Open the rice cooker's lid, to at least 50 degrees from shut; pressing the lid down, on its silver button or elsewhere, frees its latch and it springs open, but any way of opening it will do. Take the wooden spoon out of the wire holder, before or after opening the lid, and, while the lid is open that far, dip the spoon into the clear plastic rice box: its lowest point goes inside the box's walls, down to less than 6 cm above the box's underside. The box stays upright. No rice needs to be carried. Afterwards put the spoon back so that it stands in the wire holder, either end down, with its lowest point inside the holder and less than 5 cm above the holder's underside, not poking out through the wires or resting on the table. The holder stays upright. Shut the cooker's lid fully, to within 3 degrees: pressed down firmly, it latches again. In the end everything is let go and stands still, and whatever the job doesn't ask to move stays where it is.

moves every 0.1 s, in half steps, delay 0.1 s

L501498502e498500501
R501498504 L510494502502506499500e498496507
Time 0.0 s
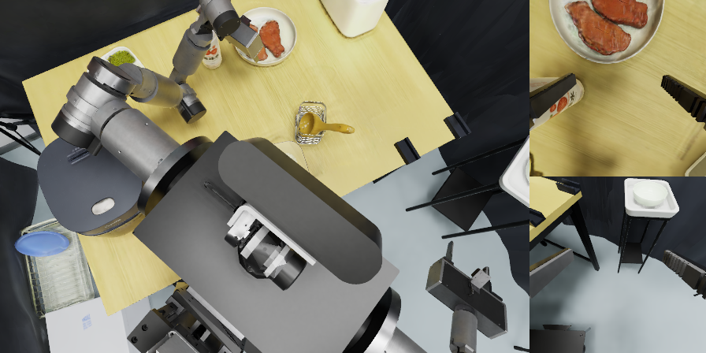C577 R628714248550562560578497438092e561692142 L485713392516596522578502437092e443696353

R501498504 L515490503503514497500e492492515
L519484504505520496500e487488522
L522480505505526496500e484484527
L526478499503532497500e480478535
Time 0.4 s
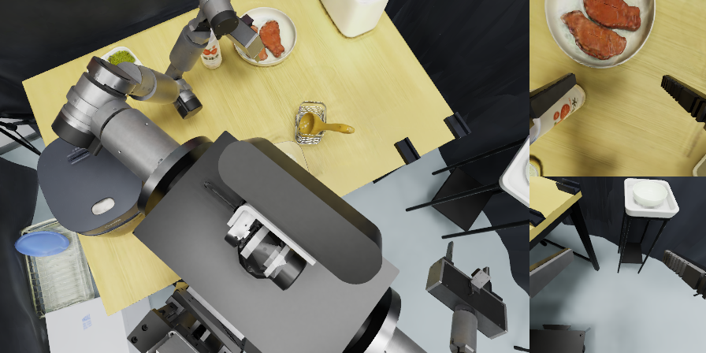C577 R628714248550562560578497438092e561692142 L488711393519596522568503427092e440693357

L526476497503536497500e475474539
L525476492504540499500e471470543
L521476482503542500500e466464544
L515476474500544500500e463460547
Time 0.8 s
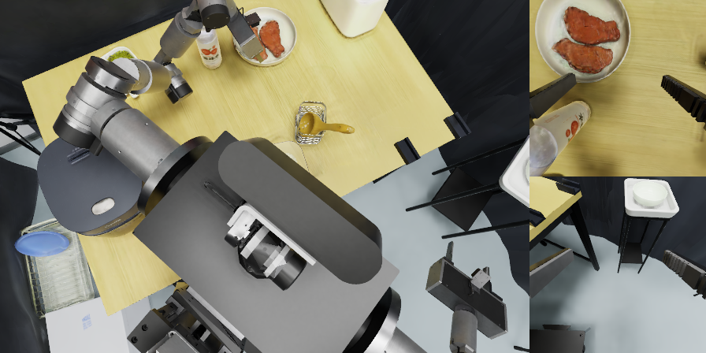C577 R628714248550562560578497438092e561692142 L493707390525595517544505410092e434687366

L508478467497544503500e461454546
L499480459495546504500e458448546
L490482451493546504500e454446542
L478482443490544506500e453442540
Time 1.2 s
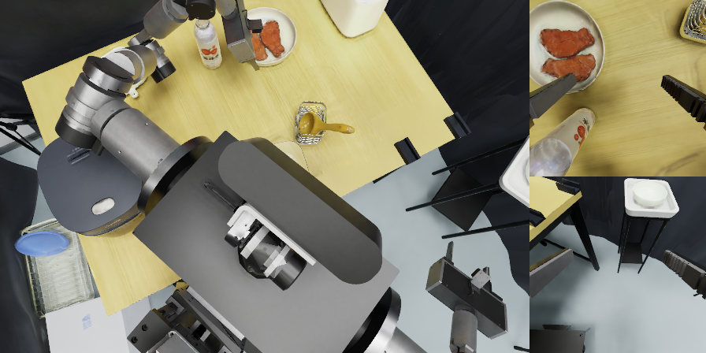C577 R628714248550562560578497438092e561692142 L492703381525597504510501401092e424676376

L467482436486542509500e453436537
L459482433484538509500e451434531
L449478428479536510500e449434527
L443476423476532509500e450434521
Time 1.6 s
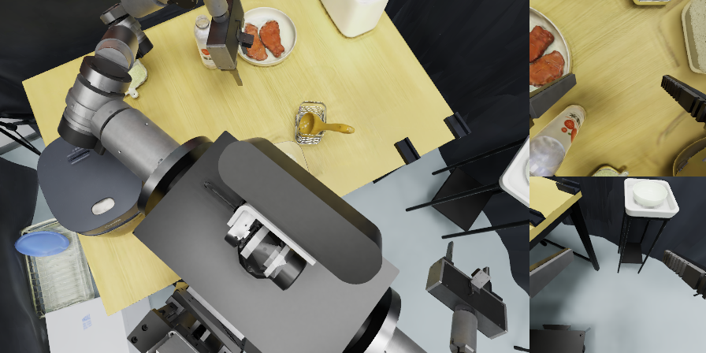C577 R628714248550562560578497438092e561692142 L482700366516597485481488403092e413662382

L440472423475528508500e449434514
L437466422474524509500e451434510
L439460421471518509500e453434506
L443456423471514506500e453438500
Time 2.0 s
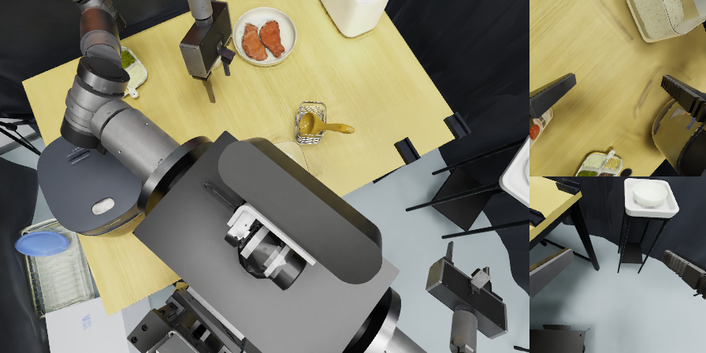C577 R628714248550562560578497438092e561692142 L468693349504593462466466412092e403648385

L447452425471510506500e458442496
L451450429471508506500e461444494
L461450436474506503500e465450493
L469452442477502504500e471456490
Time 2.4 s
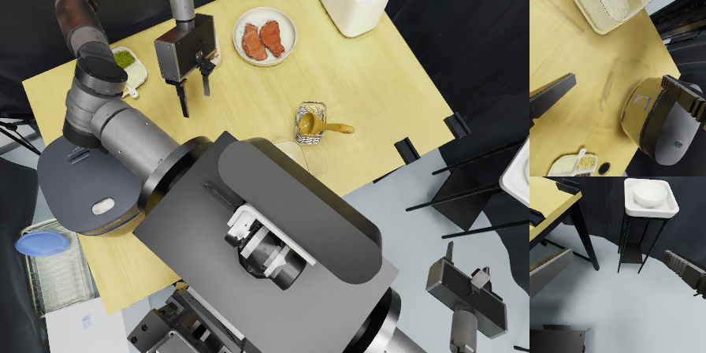C577 R628714248550562560578497438092e561692142 L457683334497582444463447424092e394637384

L476454450480500501500e473462489
L482460457482500500500e475470489
L489466465484498500500e482476491
L495474475492498499500e489484493
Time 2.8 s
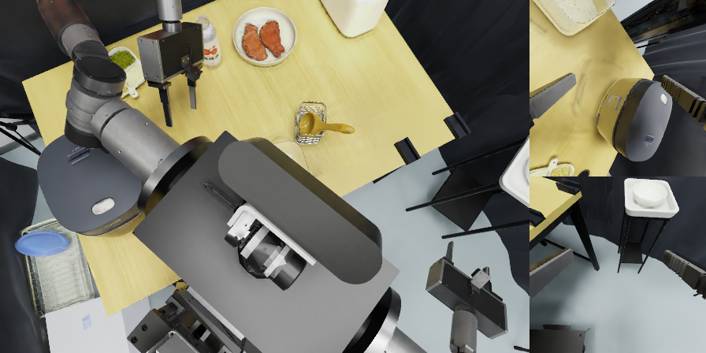C577 R628714248550562560578497438092e561692142 L453675324496573432465435432092e389630382

L498484486496500498500e496492498
L502494496e499498498
hold
hold
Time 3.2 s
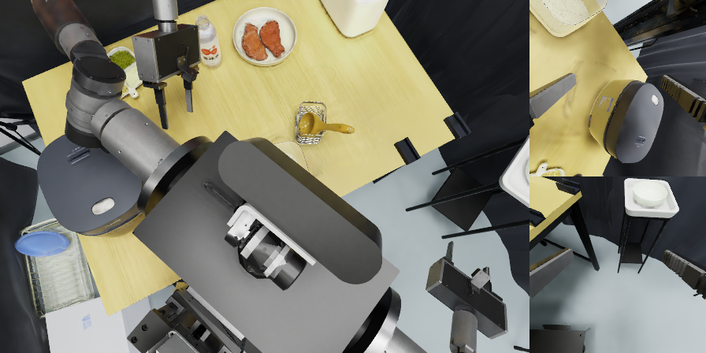C577 R628714248550562560578497438092e561692142 L452673322496572431465434433092e387628381

hold
L503498497
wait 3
L499500498497500500500e500500500
L489504491494500502500e490496495
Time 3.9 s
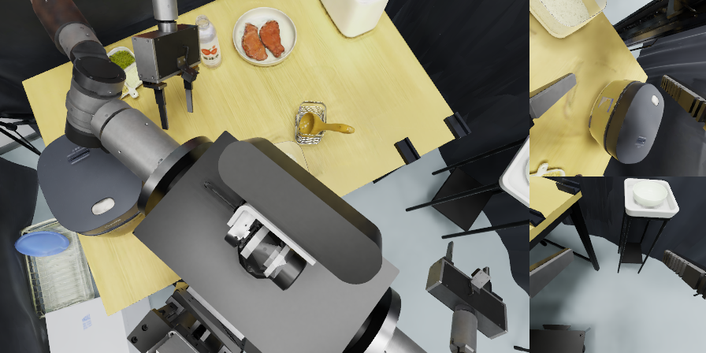C577 R628714248550562560578497438092e561692142 L452673322496572431464434434092e386627380

L479506481488500505500e480486488
L471508472481498505500e470476480
L463508466478496508500e467464476
L459506461474494509500e467452473
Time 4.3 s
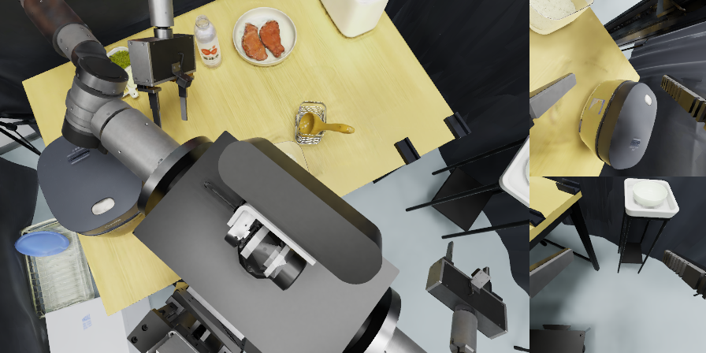C577 R628714248550562560578497438092e561692142 L448674318495565424466427440092e383623378

L458504457474492509500e473442471
L457502452473488512500e482430473
L458498454475486511500e494422474
L458498457478486514500e512410480
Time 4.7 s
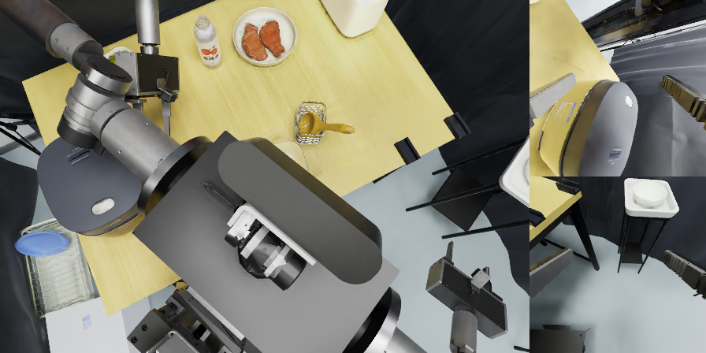C577 R628714248550562560578497438092e561692142 L437675307498546411476414456092e379608372

L460498458482484515500e532410489
L461498463484484516500e546412493
L463500468490486516500e562418500
L461504473494488518500e576428506
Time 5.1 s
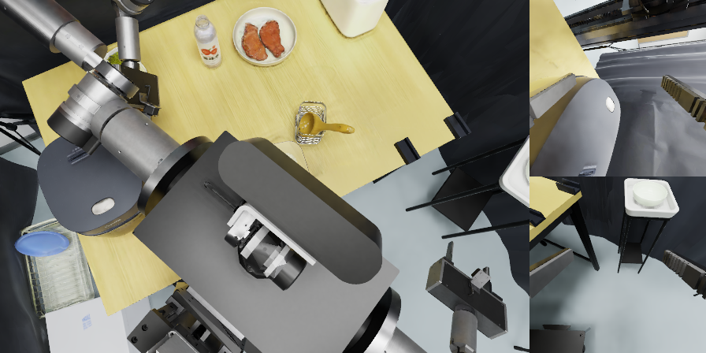C577 R628714248550562560578497438092e561692142 L429674299503536407489407464092e387590370

L459504477497492518500e584440510
L459504482501496517500e588452512
L460504487503498516500e586462512
L464502488502500514500e578478512
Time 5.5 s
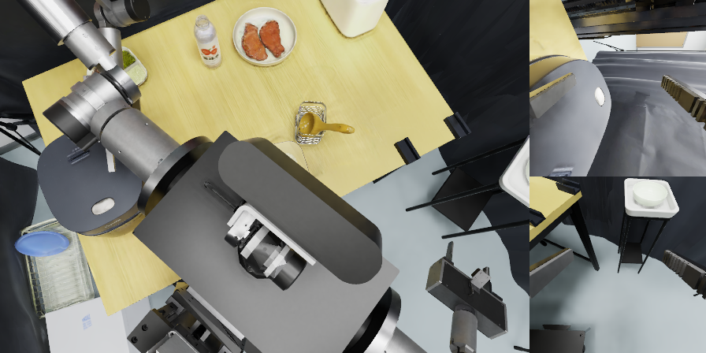C577 R628714248550562560578497438092e561692142 L421675294503537407501407464092e404579371

L469502492502502512500e567486511
L475502495502502509500e550492507
L485500497502500506500e529496504
L494500500e511498501
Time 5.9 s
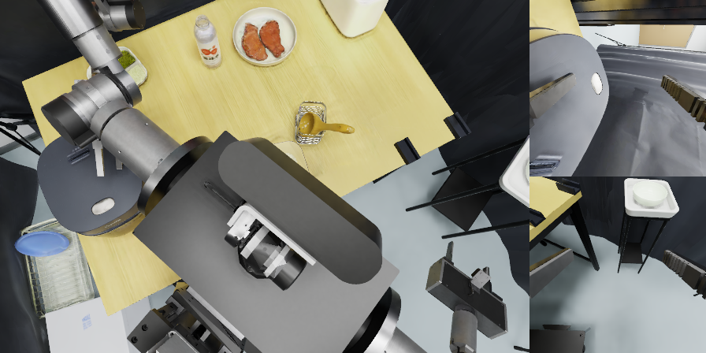C577 R628714248550562560578497438092e561692142 L416675293500538407507408462092e415577373

hold
hold
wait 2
L500508500
L502514499
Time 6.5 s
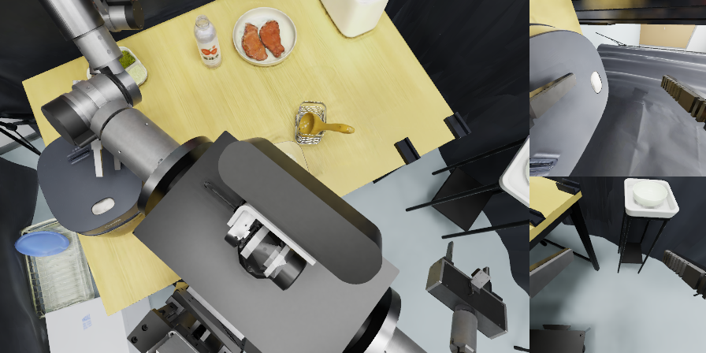C577 R628714248550562560578497438092e561692142 L415676293500538408507408462092e416577374

L502516499
L502516499
L500508500
L500504500
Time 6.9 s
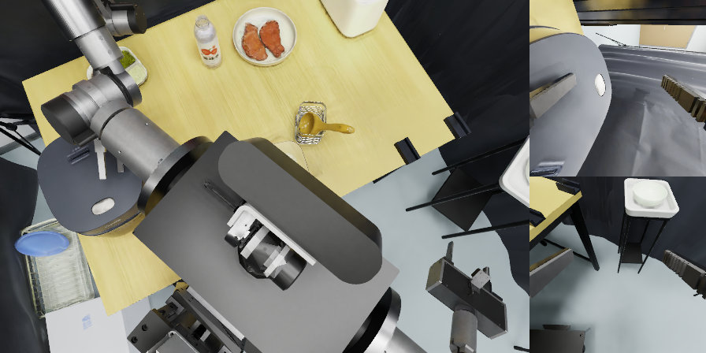C577 R628714248550562560578497438092e561692142 L416678292500538407507408462092e415580376

L500506500
L499506498
L499506498
L500504500
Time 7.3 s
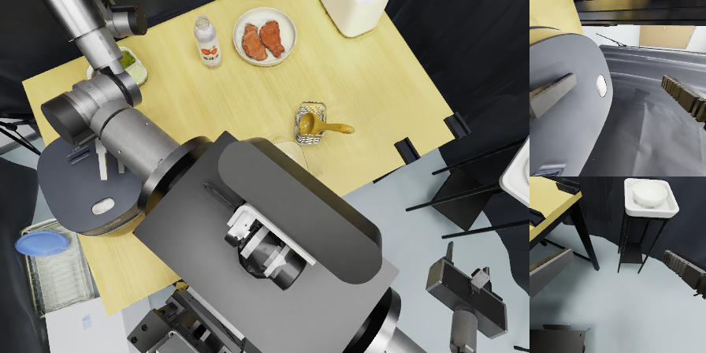C577 R628714248550562560578497438092e561692142 L416679292501537407507407463092e415581376

L500504500
L500506500
L500506500
hold
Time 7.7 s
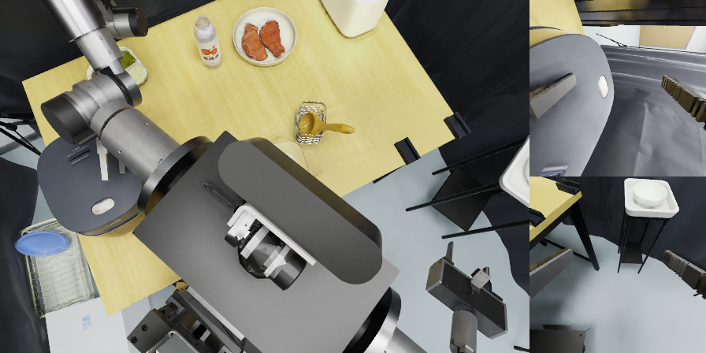C577 R628714248550562560578497438092e561692142 L416680292501537407507407463092e415582377

hold
L500492500
L500482500
L500476500
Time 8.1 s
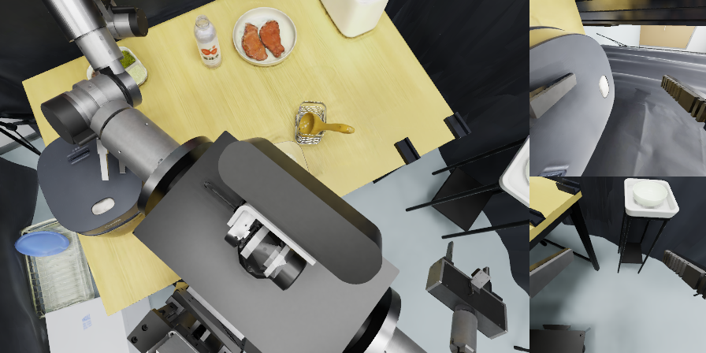C577 R628714248550562560578497438092e561692142 L416680293500538408508408462092e415581376

L500474500
L500484500
L498496501
L500500500
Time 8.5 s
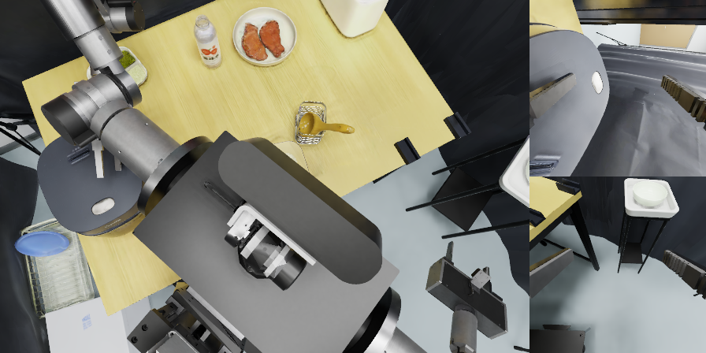C577 R628714248550562560578497438092e561692142 L415676293500538408508408462092e416578374

L500500500
hold
L500508500
L500514500
L500516500
L500518500
L500510500
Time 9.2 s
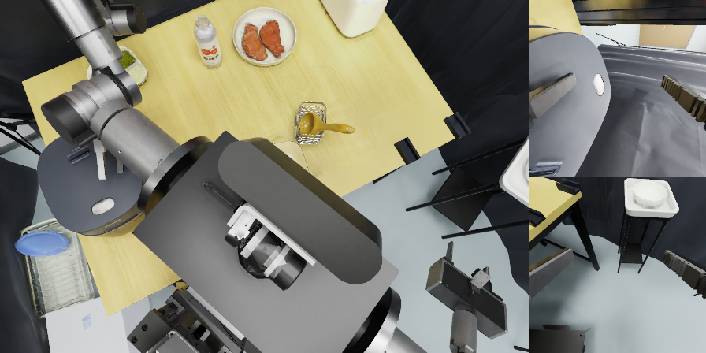C577 R628714248550562560578497438092e561692142 L416679292500538407507408462092e415580375

L500504500
L500506500
L500506500
L500506500
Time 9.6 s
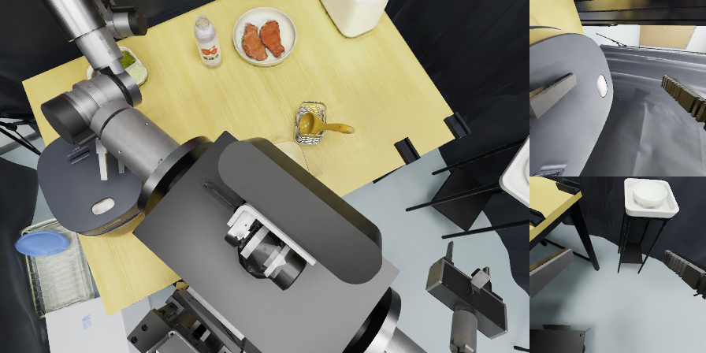C577 R628714248550562560578497438092e561692142 L416680292501538407507407463092e415582377

L500504500
L500504500
L500506500
L500506500
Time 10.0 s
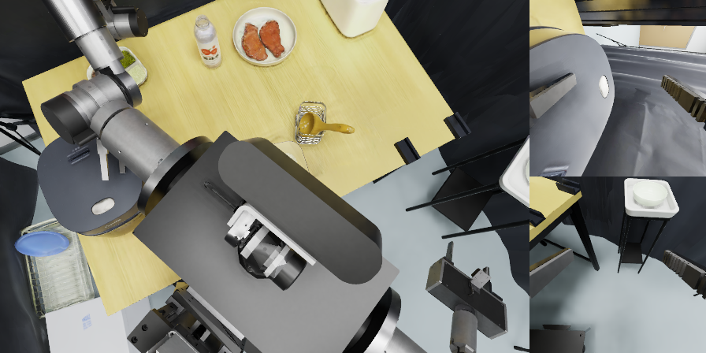C577 R628714248550562560578497438092e561692142 L416681292501538407507408463092e414583377

hold
hold
L500492500
L500482500
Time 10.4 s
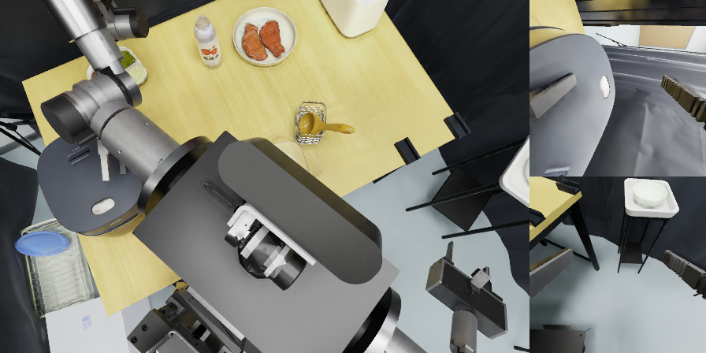C577 R628714248550562560578497438092e561692142 L416681292501538407507408463092e415582377

L500476500
L500474500
L500478500
L500488500
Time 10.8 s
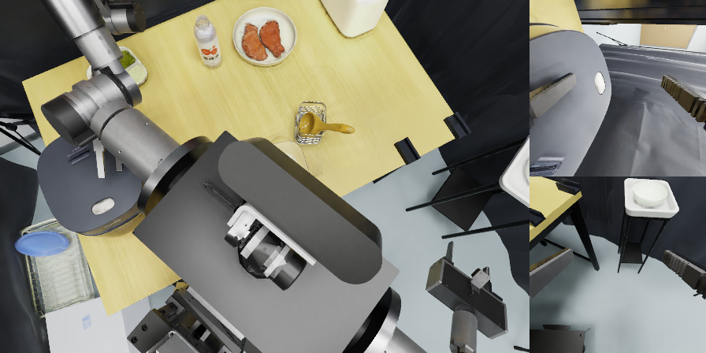C577 R628714248550562560578497438092e561692142 L415677293500538408508408462092e416578374

hold
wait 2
L500506500
L500512500
L500514500
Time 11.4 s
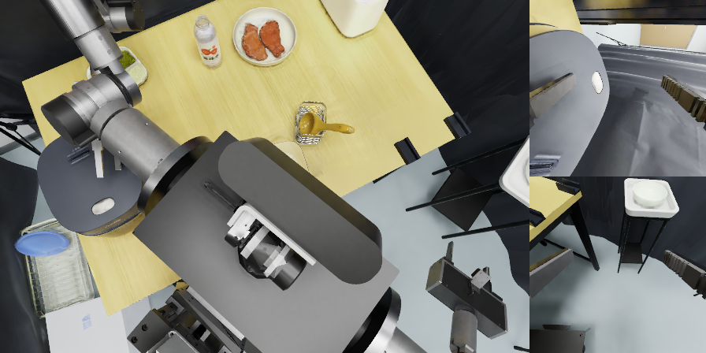C577 R628714248550562560578497438092e561692142 L416677292500538407507408462092e416578374

L500514500
L500514500
L500514500
L500510500
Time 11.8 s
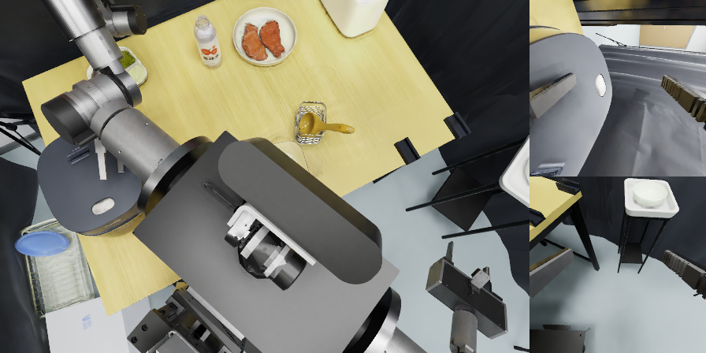C577 R628714248550562560578497438092e561692142 L416679292501538407507408463092e415581376

L500508500
L500506500
L500506500
L499506498
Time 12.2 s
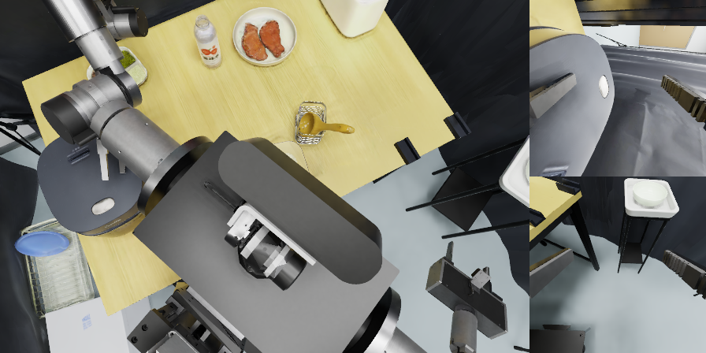C577 R628714248550562560578497438092e561692142 L416681292501537407507407463092e414583377

L499506498
L500506500
L500506500
hold
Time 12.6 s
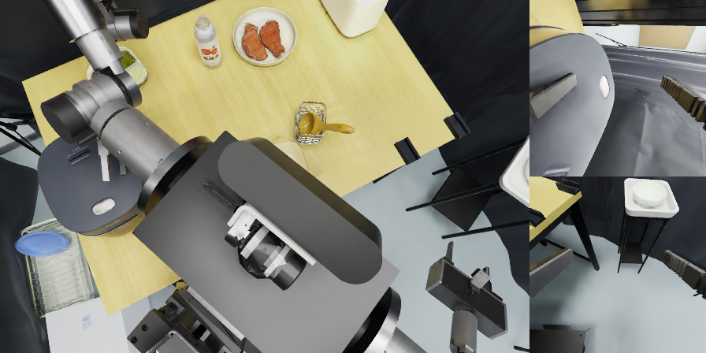C577 R628714248550562560578497438092e561692142 L416682292501537407507407463091e414584378

hold
L500492503
L500484503
L500478500
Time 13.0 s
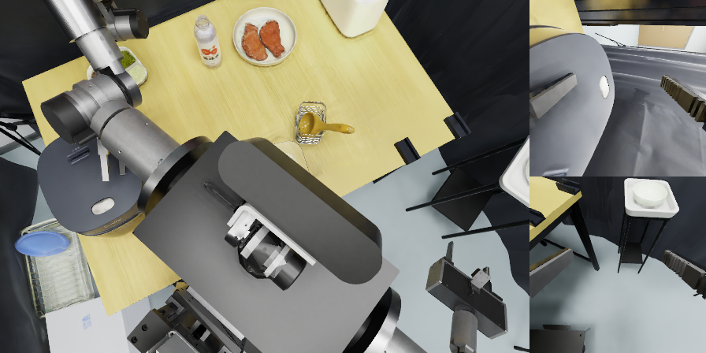C577 R628714248550562560578497438092e561692142 L416680292500537407507407463091e414582377

L500474500
L500474500
L500482500
L500494503
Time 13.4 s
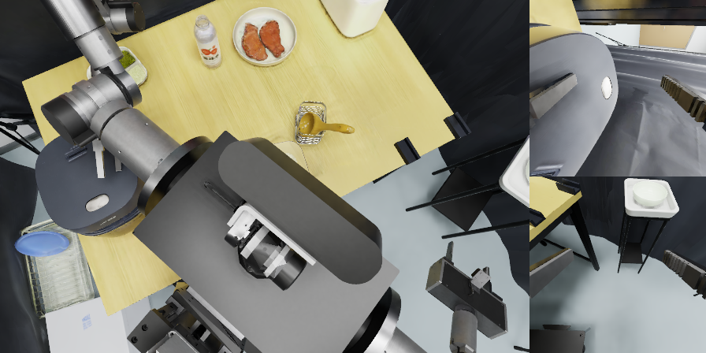C577 R628714248550562560578497438092e561692142 L416676292500538407508408462091e416578374

hold
hold
hold
L494496502498502501500e501502502
L479486510494504505500e503500500
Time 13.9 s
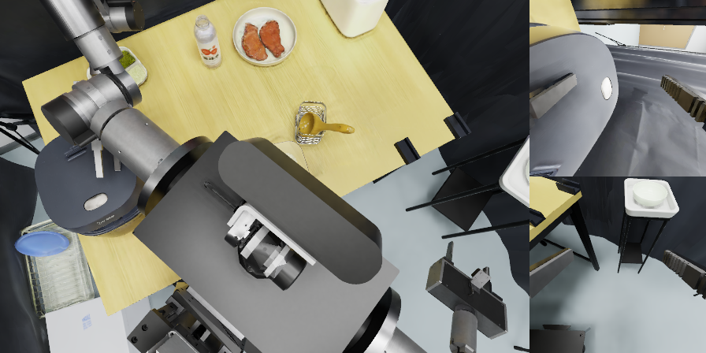C577 R628714248550562560578497438092e561692142 L416675292500537407508407463091e416577373

L461474522489504509500e503500500
L446458532486504514500e504498499
L440444540483506517500e505494496
L439432546480506520500e505496496
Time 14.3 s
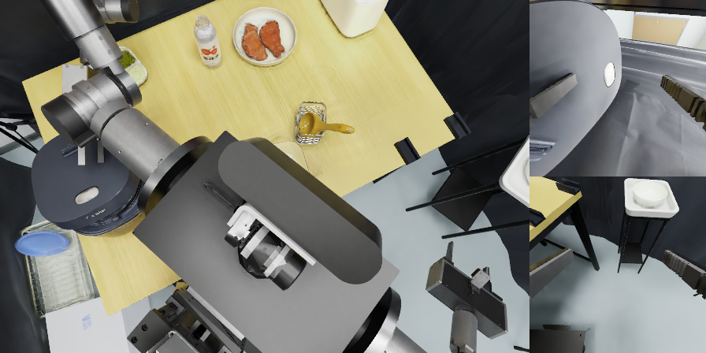C577 R628714248550562560578497438092e561692142 L405666299493527404514405473091e417576373

L443424551480504522500e506496498
L450418553480502522500e506494498
L461420546481500521500e505496496
L473428539484498519500e505496496
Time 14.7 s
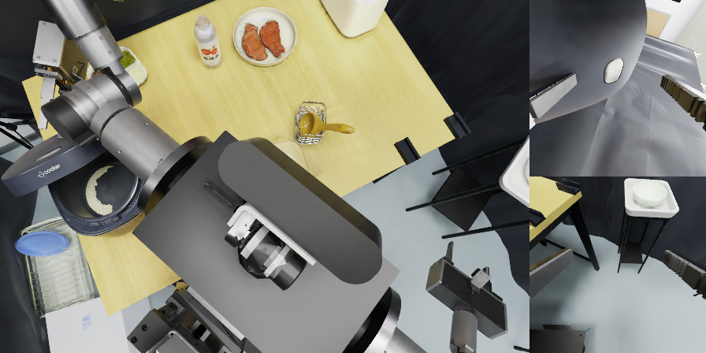C577 R628714248550562560578497438092e561692142 L394649310488510401530405487091e418575373

L482444531489498515500e503496497
L490468519494498508500e502498499
L498488507e502500499
hold
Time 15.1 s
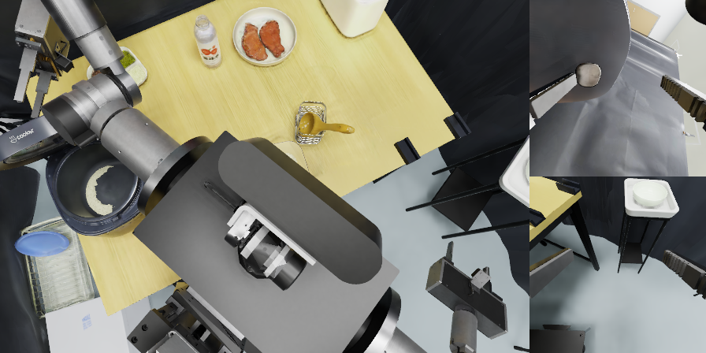C577 R628714248550562560578497438092e560692142 L391641314489504401537407492091e418575372

hold
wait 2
R484508516503496503500e494506508
R438524563509484514500e477520532
R380534622517470523500e459536566
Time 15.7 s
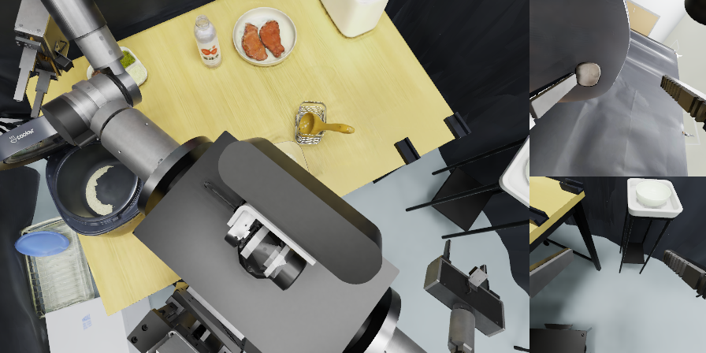C577 R622716254544563564582502442092e557694147 L391641314489504401537407492091e418575372

R328518671528458526500e446542590
R289482699536448527500e440538606
R273440699541446523500e442530614
R282410673543450516500e448518606
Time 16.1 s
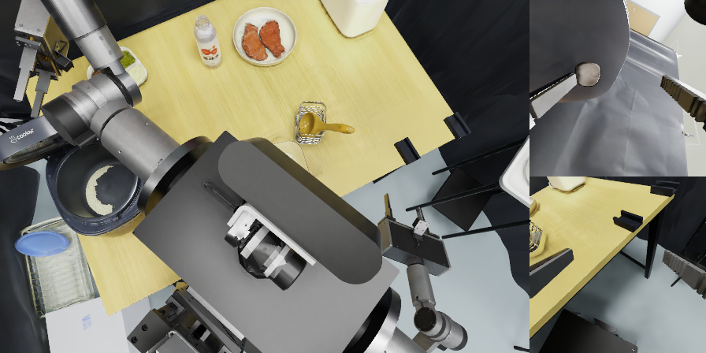C577 R579714293504549587594528479092e547701165 L391641314489504401537407492091e418575372

R323406626536462509500e462508582
R390434572522478505500e476502552
R459472526507490502500e491500523
R494496505
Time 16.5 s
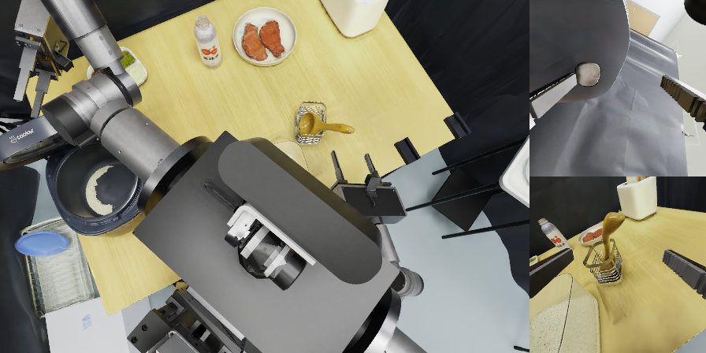C577 R553700312485532593594535504092e540702178 L391641314489504401537407492091e418575372

hold
hold
hold
R499504511e495500507
R492516543500502503500e490500532
